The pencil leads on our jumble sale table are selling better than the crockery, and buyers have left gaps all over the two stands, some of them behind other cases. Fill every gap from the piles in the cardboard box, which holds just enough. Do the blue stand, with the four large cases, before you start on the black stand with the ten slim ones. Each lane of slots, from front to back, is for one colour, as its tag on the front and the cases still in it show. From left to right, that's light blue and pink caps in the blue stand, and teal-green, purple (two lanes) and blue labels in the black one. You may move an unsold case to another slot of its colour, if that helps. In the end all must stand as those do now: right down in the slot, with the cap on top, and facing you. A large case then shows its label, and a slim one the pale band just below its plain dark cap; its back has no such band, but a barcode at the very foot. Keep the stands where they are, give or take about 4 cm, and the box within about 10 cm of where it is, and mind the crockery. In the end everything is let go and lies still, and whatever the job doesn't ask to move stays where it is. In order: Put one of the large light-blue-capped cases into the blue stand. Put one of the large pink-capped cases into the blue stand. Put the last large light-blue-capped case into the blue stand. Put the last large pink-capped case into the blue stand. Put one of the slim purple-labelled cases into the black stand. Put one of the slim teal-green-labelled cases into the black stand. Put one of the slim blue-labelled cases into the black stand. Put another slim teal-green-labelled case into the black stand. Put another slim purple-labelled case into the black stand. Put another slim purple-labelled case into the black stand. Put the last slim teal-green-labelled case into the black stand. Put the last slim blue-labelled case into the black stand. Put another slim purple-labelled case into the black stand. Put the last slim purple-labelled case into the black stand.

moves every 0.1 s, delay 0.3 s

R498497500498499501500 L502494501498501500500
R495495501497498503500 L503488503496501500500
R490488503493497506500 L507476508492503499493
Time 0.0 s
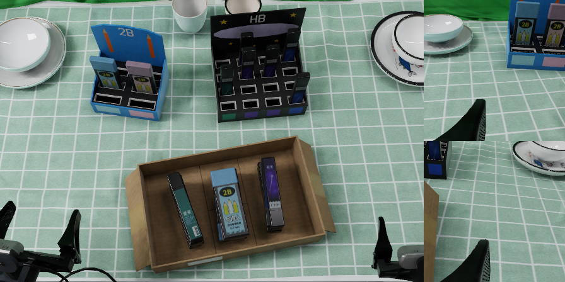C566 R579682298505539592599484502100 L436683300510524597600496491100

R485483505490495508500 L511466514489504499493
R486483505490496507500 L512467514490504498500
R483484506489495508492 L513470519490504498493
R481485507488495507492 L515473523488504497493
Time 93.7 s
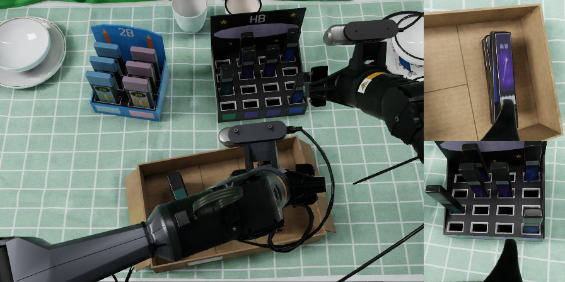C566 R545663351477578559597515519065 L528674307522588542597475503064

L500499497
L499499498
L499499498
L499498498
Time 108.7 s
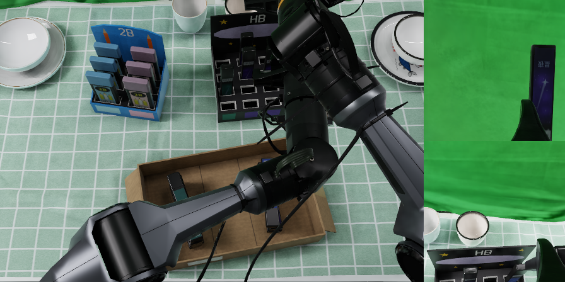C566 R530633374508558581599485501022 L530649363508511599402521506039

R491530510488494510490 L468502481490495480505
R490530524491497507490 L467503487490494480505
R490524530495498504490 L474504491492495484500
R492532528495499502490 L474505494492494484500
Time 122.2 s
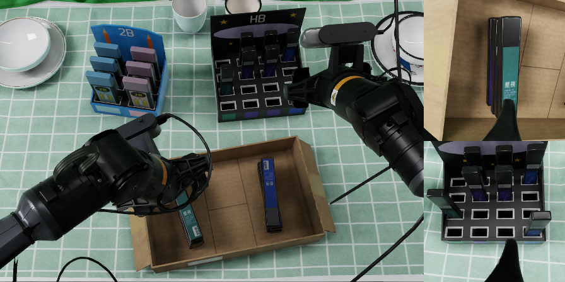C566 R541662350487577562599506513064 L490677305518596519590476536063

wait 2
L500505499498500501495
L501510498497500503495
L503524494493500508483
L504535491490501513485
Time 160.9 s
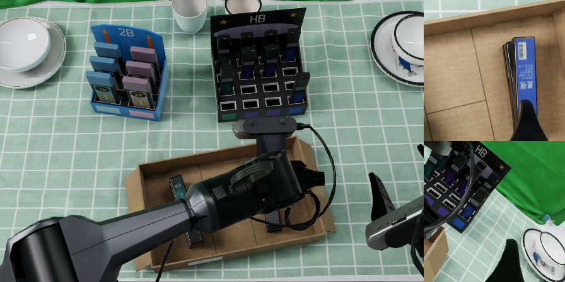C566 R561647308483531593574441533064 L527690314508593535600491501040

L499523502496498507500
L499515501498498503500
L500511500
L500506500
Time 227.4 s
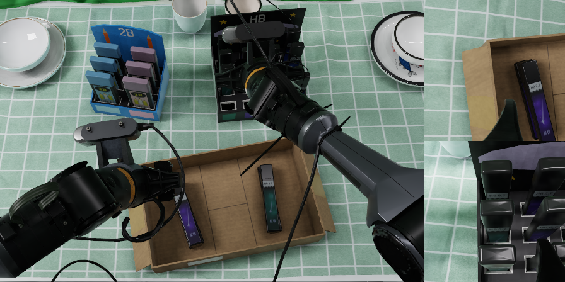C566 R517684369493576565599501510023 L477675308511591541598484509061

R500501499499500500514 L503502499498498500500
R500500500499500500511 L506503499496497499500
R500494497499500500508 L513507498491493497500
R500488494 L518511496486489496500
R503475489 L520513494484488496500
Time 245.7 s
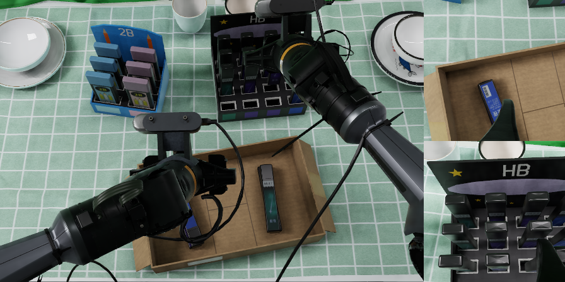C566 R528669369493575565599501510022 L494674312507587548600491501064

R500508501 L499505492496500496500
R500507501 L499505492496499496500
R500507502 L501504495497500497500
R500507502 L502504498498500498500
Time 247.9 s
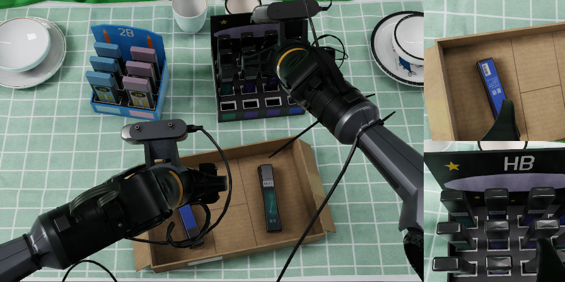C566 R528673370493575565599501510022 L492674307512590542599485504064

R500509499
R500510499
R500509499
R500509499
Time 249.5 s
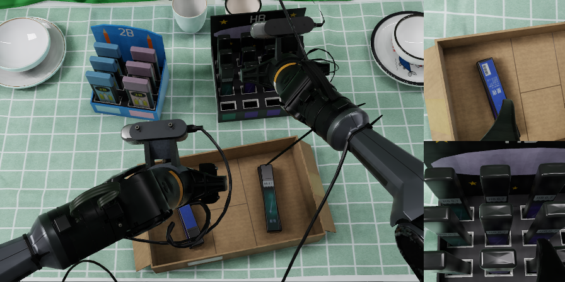C566 R528683370493575566600501510022 L492674307512590542599485504064

hold
R500501499
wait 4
R500501499499500500514
R500501499500500500511
R500501499500500500508
hold
hold
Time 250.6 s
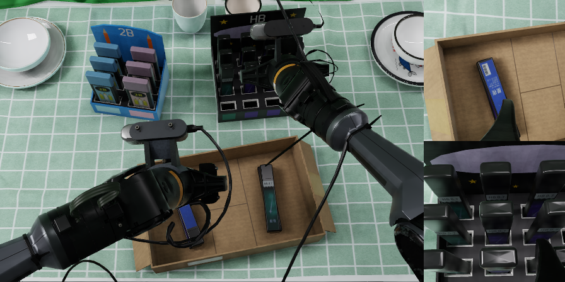C566 R528684370493575565599501510028 L492674307512590542599485504064

hold
R501493498 L506501501499500499500
R501488496 L513501502
R505477492 L527502503496500497500
R510466487499501500500 L538502504495500496500
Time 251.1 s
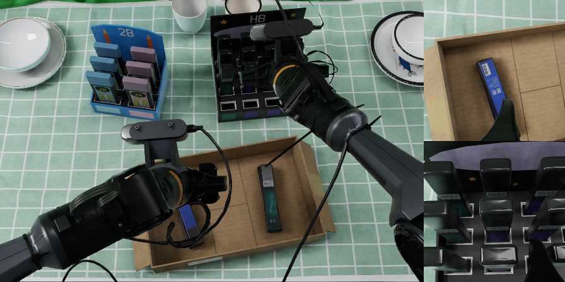C566 R528684370493576565599501510032 L492675307512590541599485504064

R511466487 L537502502495500496500
R516466484498502501500 L539504500495501496500
R520467482497502501500 L540506499494501496500
R526466480496502501500 L544507498494500495500
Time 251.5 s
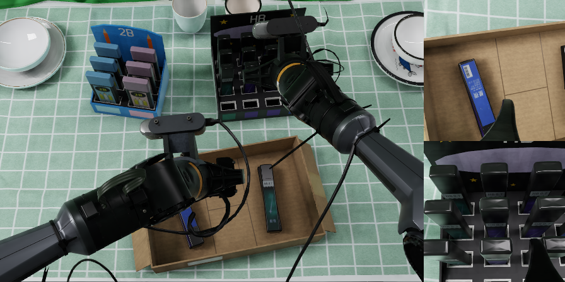C566 R529679368493576565599501510032 L500676310514591538598483505064

R522475486497502501500 L532505497495500496500
R521477482496500503506 L531506496495500497500
R522477477494497505506 L533507496495500497500
R523476474493496505500 L535507496495500496500
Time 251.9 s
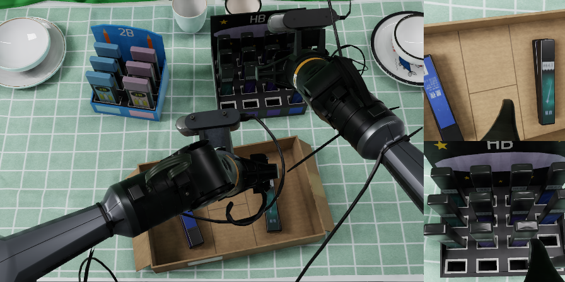C566 R534669362493578562600502510032 L513678310517593532598480506064

R517484480495497504500 L525505495496500497500
R515491482496493506513 L519503495497500497500
R515495483497491508513 L517502496498500498500
R512496486498491508506 L514501496
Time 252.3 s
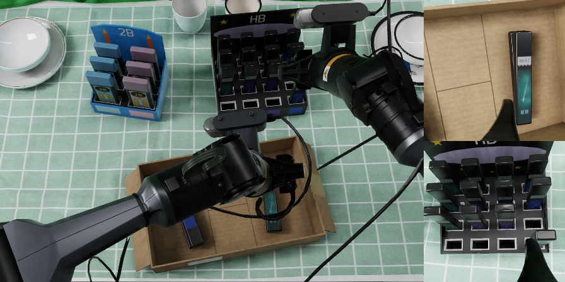C566 R540662356488581558599507512038 L522682310520594528597478506064

R510497493501493507513 L510500496
R509499499502495506513 L505498496
R510500502503497506507 L503497496
R509499504504498506500 L503497497
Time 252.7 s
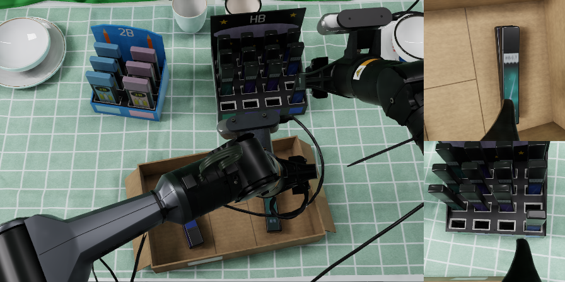C566 R544661352477582553597515519053 L527683310521594526597477506064

R507497503504499505500 L503497496
R506496504504499503500 L502497497
R507496504504500503500 L502498498
R508496505504501503500 L501498499
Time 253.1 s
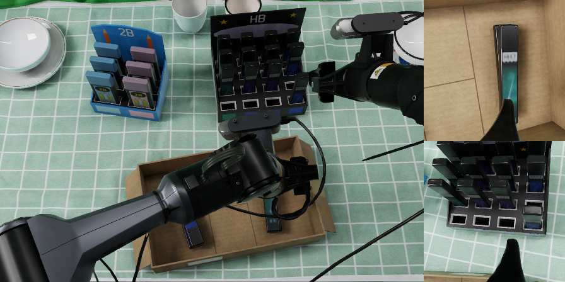C566 R547663352471580553595520523063 L527683310521594526597477507064

R507496504503501503500
R504495503503501502500
R502495501
R502495501
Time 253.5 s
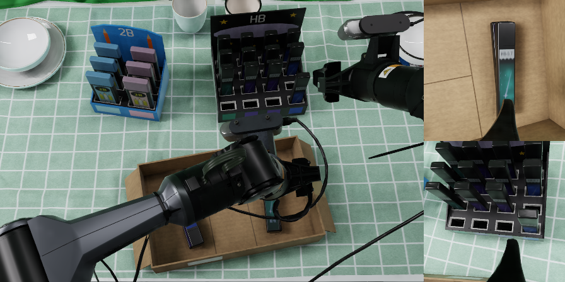C566 R549664353468578554595522524063 L528683309521594526597476507064

R502495501
R502494501
R501495500
R501496500
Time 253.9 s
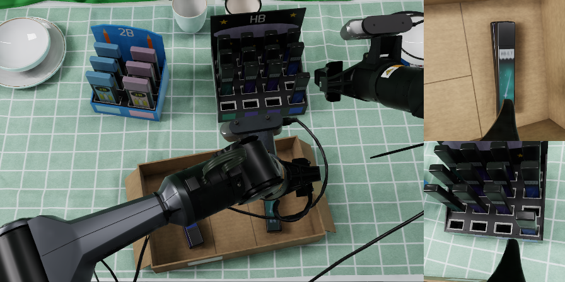C566 R549664353468577555595522524063 L528683309521594526597476507064

R501498500
hold
hold
hold
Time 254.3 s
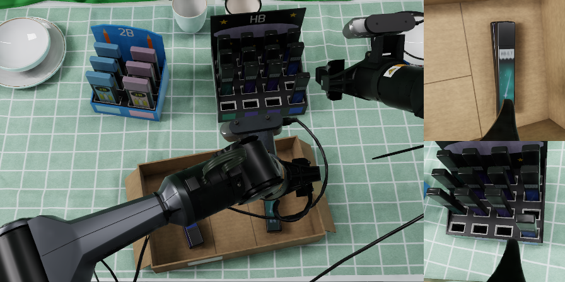C566 R550663353468576556594523524063 L528683309521594526597476507064

hold
L500504499499500501496
L501508497498500502500
L502522492497500506482
L503535488495500510484
L502545486494499513487
L501548485494499515494
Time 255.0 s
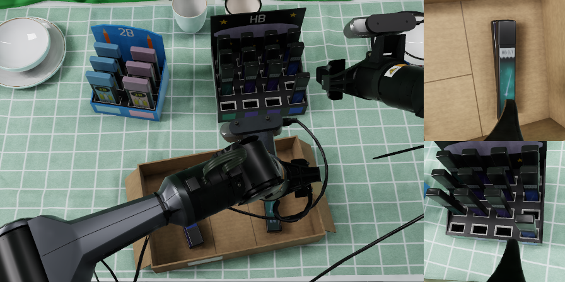C566 R550663353468576556594523524063 L528683309521595525597477507057

L500538489496499512500
L498535494497500511500
L497534497497500512500
L497530500498500511500
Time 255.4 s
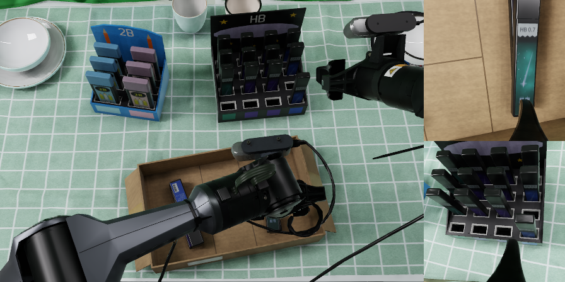C566 R550663353468576556594523524063 L529696303509598518599489509040

L497526501498500509500
L497519502500500505500
L498515503500500503500
L498510503
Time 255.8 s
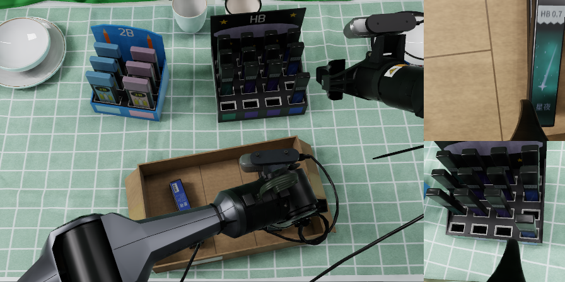C566 R550663353468576556594523524063 L529705301499599514600500509040

L497509502
L497507502
L497507502
L497507503
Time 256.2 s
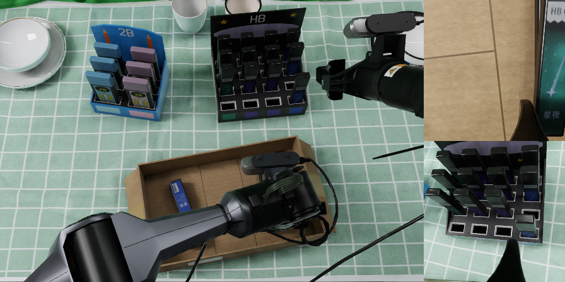C566 R550663353468576556594523524063 L529708301496599513600502509040

L497507502
L498506502
L498505502
L499503502501500501460
L500501501501500500460
L500500501500500500475
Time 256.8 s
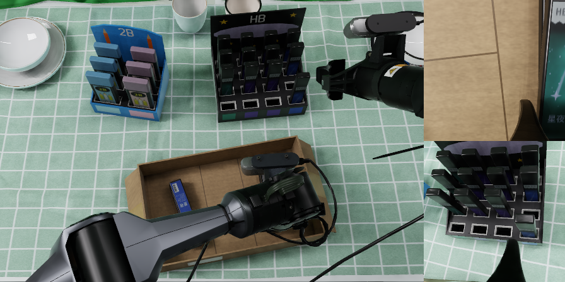C566 R550663353468576556594523524063 L528709301495599513600504509040

L501500500500500500479
L501500500500500500479
L500500500500500500479
L500494500501500498490
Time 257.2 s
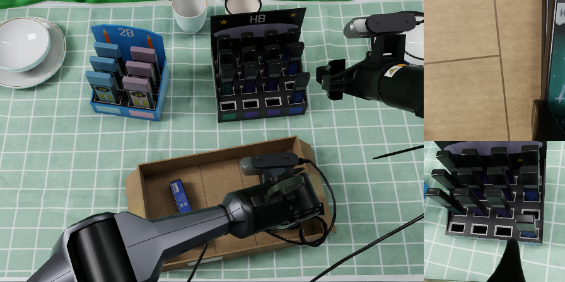C566 R550663353468576556594523524063 L528710302494599514599504509022

L500488500501500497490
L499474501503501494490
L498459501506501491490
L499460502506501491490
L491460505510505495490
L483462507515508499490
L484470505513507500490
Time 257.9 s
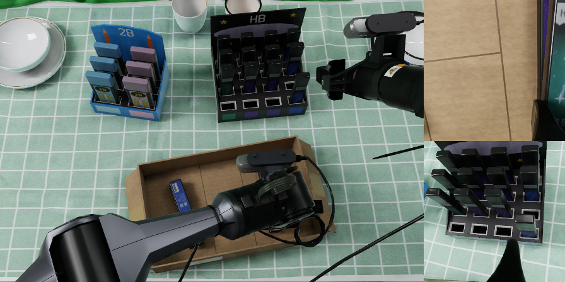C566 R550663353468576556594523524063 L527704302499599517600499509022

R496499499499500501500 L483469507515508501490
R493497498498501503500 L480467509517509502490
R484493493495504507500 L476463511520510504490
R475489489492505510500 L475462513522511504490
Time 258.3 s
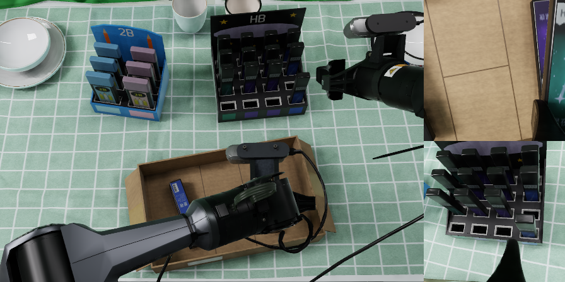C566 R550663353468576556594523524063 L522694304502596529600497502022

R467486484489507513500 L476465516522510505490
R464484481487508514500 L476469518522510505490
R464484478486510515500 L478473521522509506490
R465484477485511514500 L480475522522509507490
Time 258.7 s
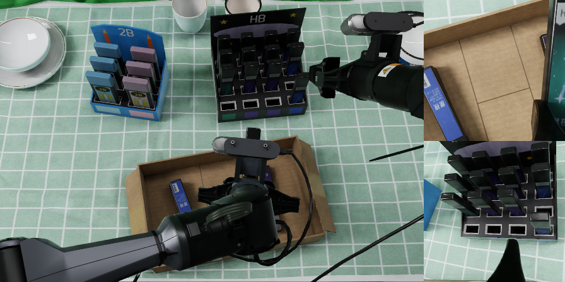C566 R545661352464576554593531518063 L514685307501588548600504491022

R467484475485511513500 L483478522522509507490
R468484474484512512500 L485479522522509508490
R471485473484512511500 L488481521521509508490
R475486474485512510500 L491483519519509508490
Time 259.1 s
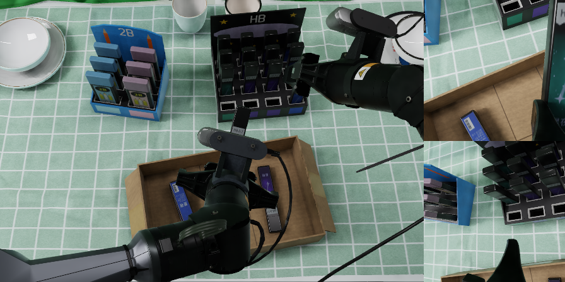C566 R534656345458577547588548501063 L506679315500574567597516483022

R482490480489509507500 L494486514514507505490
R486492483490507505500 L496488512512507505490
R488492485492506504500 L496489512512506505490
R489493485492506503500 L495490512512506506490
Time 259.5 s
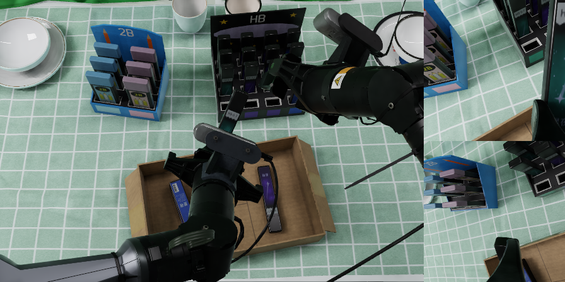C566 R525651337454579540580557481063 L501676322500559581592531477022

R492495489494504502500 L496491509509504503490
R495496491496503501500 L497492509509505504490
R496497492497502501500 L498493510510506505490
R496497493497502500500 L498493510510507506490
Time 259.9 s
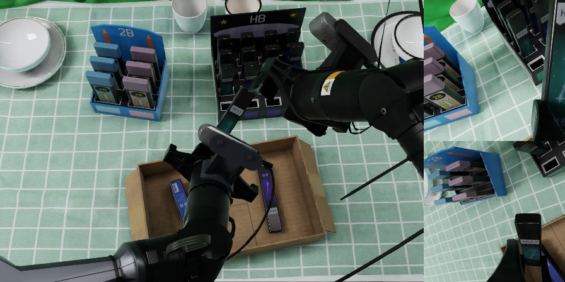C566 R521649333452580537575559469063 L501676325504550587587540473022

R497497494 L499495510511508507490
R498498496 L500497509510508508490
R499499497 L500498507508506506490
R500500498 L500498506506505504490
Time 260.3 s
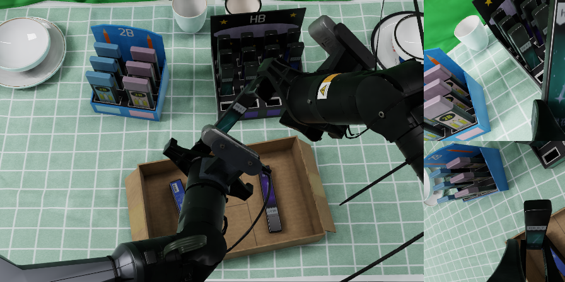C566 R520648331452580536572559465063 L500675328508542591582549470022

L499500505505504503490
L499499503503502502490
L498498502
L498498502
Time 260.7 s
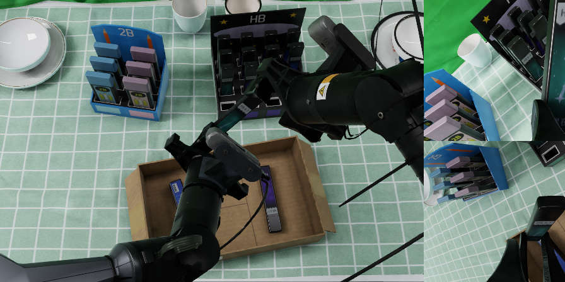C566 R520648331452580536572559464063 L500676330513536593576557468022

L498498502
L498498502
L498498502
L498498502
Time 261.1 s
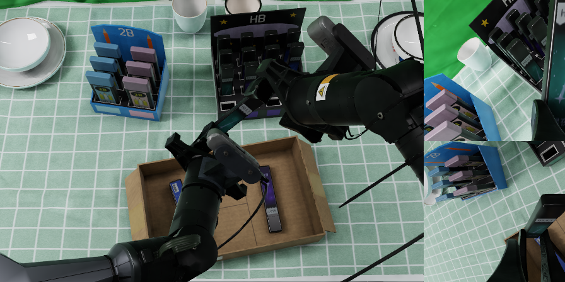C566 R520647330453581535573558464063 L501676330514534593574558467022

L498498501
L499498501
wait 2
R498504504500500500492
R498508508500500500492
R496516516500500500480
R493524523500500501484
R493525523500500501492
R495523521
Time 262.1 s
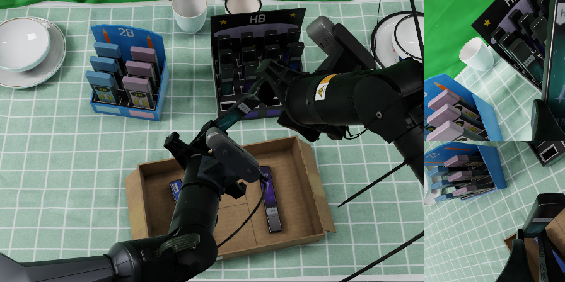C566 R519648331453581535573558465052 L500676330514534593574559468022

R496517515
R496513511
R498510507
R499507505
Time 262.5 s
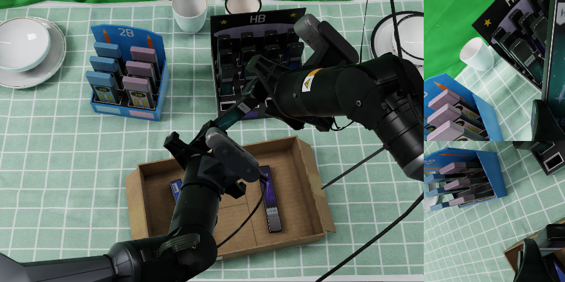C566 R517655337453581535574558465040 L500676330513534593574559468022

R500506503
R500505503
R500505503
R500504503
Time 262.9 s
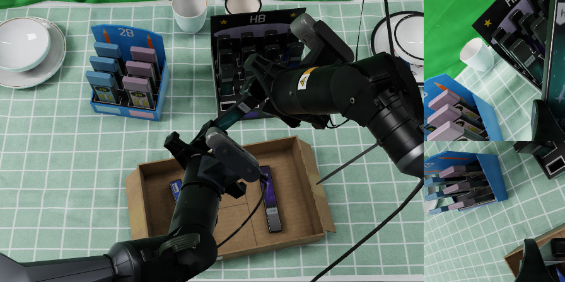C566 R516656338453581535574558465040 L500676331513534593574559468022

R500504502500501500460
R501503502500501500460
R501501501500501500475
R501501500500501500478
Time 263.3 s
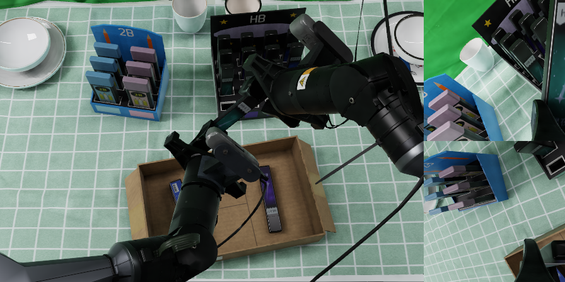C566 R516657338452581535573558465033 L500675331513534593575558468022

R501501500500501500478
R501501500500501500478
hold
hold
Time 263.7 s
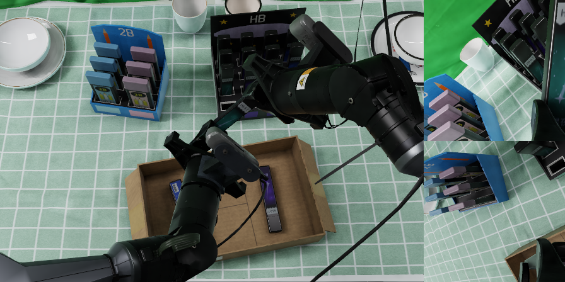C566 R516657339452580535573559465022 L500676331513534593574559468022

L500500500500500500518
L500500500500500500518
L500500500500500500514
R500497501
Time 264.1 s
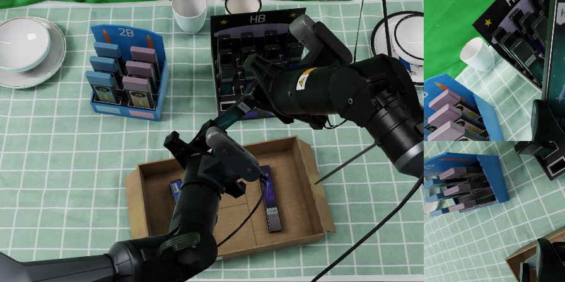C566 R516657339452580535573559465022 L500676331513534593574559468023

R499497501
R499497501
R499497500 L499498494
R499497500 L498495488
R499499502501498498490 L489494481497497499500
R499500504502497496490 L480495476494493498500
R499505508504495491490 L469503483489488497507
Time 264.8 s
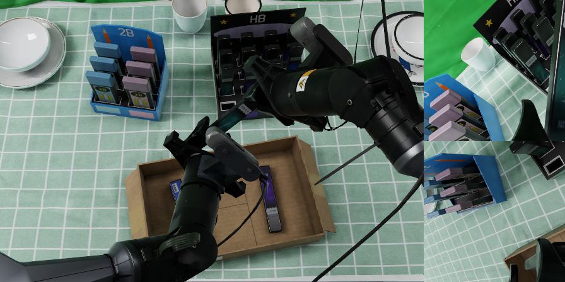C566 R516658339453581535572558463022 L500675330513533593574559468038

R499511510506494486490 L463510491485485496507
R497514513507492482490 L463515496483484495509
R496514516509491480490 L464515497482484494506
R495511518510491480490 L467513495481485493507
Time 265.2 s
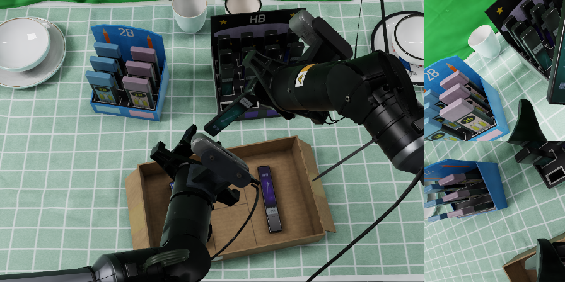C566 R517658341456581538576556468022 L495672325507539592580554472043

R495510519511491479490 L471512492481485491505
R494507519512491480490 L476511489481486490508
R493505519512490480490 L479511487481487489505
R490503520512490480490 L483509485482489488507
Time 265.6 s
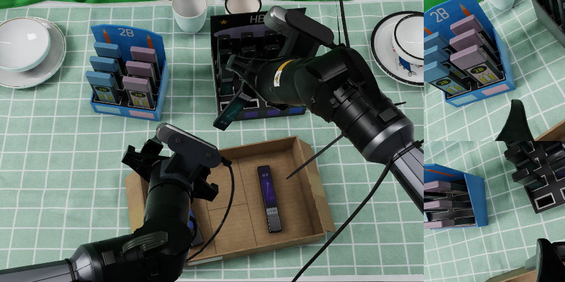C566 R515661347469585543589542481022 L483676323494555583588542478053

R488501520513490481490 L486508483482489487505
R486501519514491481490 L492505482482491485500
R485501518514491481490 L495503481482491484500
R487509514511493486490 L500501482485493485500
